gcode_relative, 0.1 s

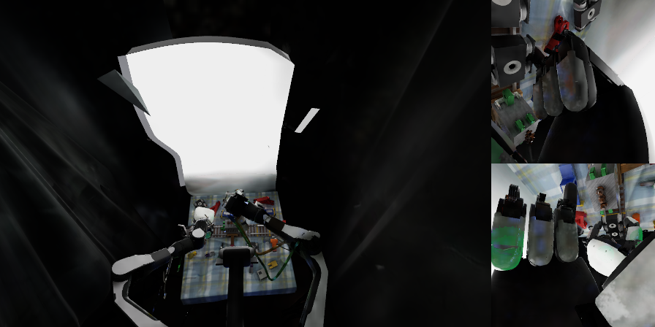R 481 -22 160, -45 14 -88, -88 -21 42, 90, tips 48 137 67, 57 20 76, 27 85 -6, 44 78 -15, 57 75 -29. L 501 166 40, 0 -34 -94, 100 -1 0, 55, tips 36 -113 74, 41 -34 82, 19 -77 4, 34 -75 -9, 48 -74 -22. Camera -47 -45 1183, 64 0 -77, -3 -100 -3

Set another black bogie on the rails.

T1 G91 G1 X0.0 Y0.0 Z0.0 A0.0 B0.0 C0.0 S94.7
T2 G91 G1 X0.4 Y0.0 Z-2.1 A0.0 B0.0 C0.0 S39.9
